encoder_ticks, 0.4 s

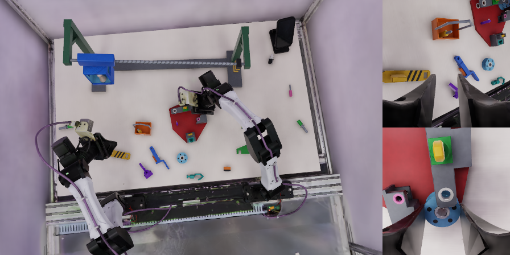R joints 26 123 92 -44 -26 -59, 379 -67 34, 0 49 -87, 100 -2 -1, 46. L joints 26 60 50 -50 45 13, 240 293 184, 62 -48 -61, -18 -86 48, 27. Camera 40 21 1391, 19 -3 -98, -10 -99 1
2340,3448,3090,1542,1757,1372,46,2343,2726,2616,1483,2557,2193,27

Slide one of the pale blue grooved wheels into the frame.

2349,3470,3110,1546,1755,1370,42,2343,2726,2616,1483,2557,2193,28
